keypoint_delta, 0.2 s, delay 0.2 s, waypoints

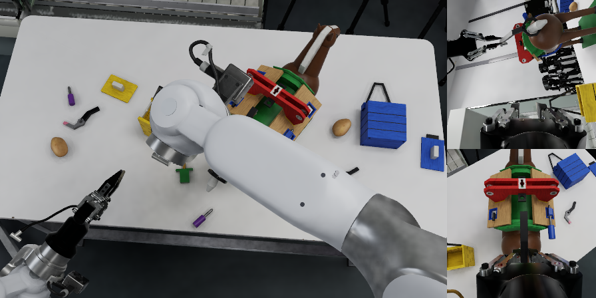R 24 787 320, 23 93 28, 79 -1 -61, 12. L -214 870 268, 63 -20 75, -2 96 27, 27. Camera 1081, 0 94 35, 100 0 0

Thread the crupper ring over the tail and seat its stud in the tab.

R526499533488510470469511484 L500501501500503500500494497
